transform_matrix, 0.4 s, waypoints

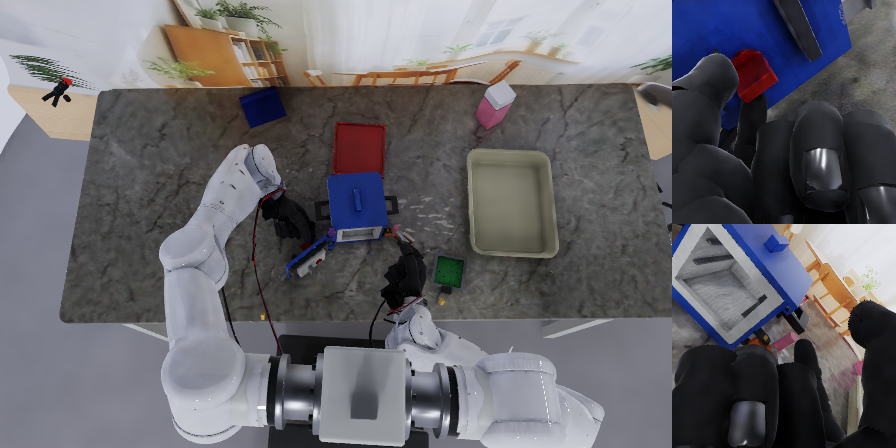R 347 -100 139, 94 16 31, -32 3 95, 37, tips -15 -119 214, -5 -160 203, -25 -123 111, 3 -113 108, 6 -116 93. L 369 121 75, -61 -79 5, -6 -2 -100, 16, tips 22 143 194, 29 163 184, -4 137 98, 19 125 96, 23 129 78. Camera -14 32 1277, 34 2 -94, 4 -100 0
right matrix: -0.143 -0.324 0.935 0.347 0.986 0.032 0.162 -0.100 -0.082 0.946 0.315 0.139; gripper: 0.037; thumb: -0.015 -0.119 0.214; index: -0.005 -0.160 0.203; middle: -0.025 -0.123 0.111; ring: 0.003 -0.113 0.108; little: 0.006 -0.116 0.093
left matrix: -0.794 -0.057 -0.606 0.369 0.607 -0.015 -0.794 0.121 0.036 -0.998 0.047 0.075; gripper: 0.016; thumb: 0.022 0.143 0.194; index: 0.029 0.163 0.184; middle: -0.004 0.137 0.098; ring: 0.019 0.125 0.096; little: 0.023 0.129 0.078

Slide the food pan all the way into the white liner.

right matrix: -0.024 -0.219 0.975 0.343 0.995 -0.095 0.004 -0.112 0.092 0.971 0.220 0.142; gripper: 0.041; thumb: -0.015 -0.120 0.214
left matrix: -0.796 -0.056 -0.602 0.370 0.604 -0.023 -0.797 0.119 0.031 -0.998 0.052 0.076; gripper: 0.019; thumb: 0.022 0.143 0.193
